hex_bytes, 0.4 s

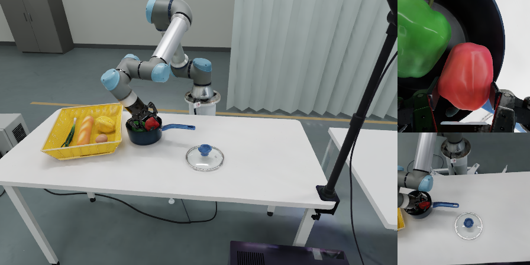R -225 639 1015, 41 88 23, 76 -48 44, 62. Camera 720, 0 56 83, 100 0 0

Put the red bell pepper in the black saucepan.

7FF7FF7F780F8117FB1F0
